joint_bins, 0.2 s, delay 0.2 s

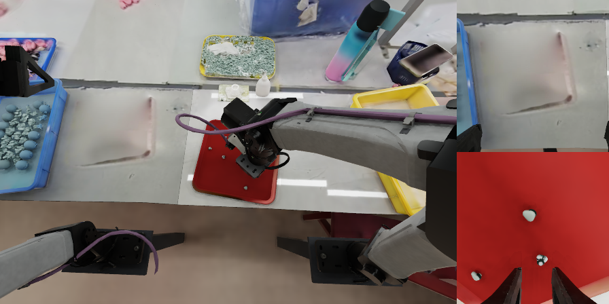R joints 47 110 67 -48 0 0, 222 -66 35, 0 0 -100, 74 -67 0, 23. L joints 13 73 89 -78 5 12, 273 361 315, 47 3 -88, 1 -100 -2, 90. Camera 54 -5 577, 36 3 -93, 3 -100 -1

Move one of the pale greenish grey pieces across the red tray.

128 130 126 132 128 128 64 128 128 128 128 128 128 255
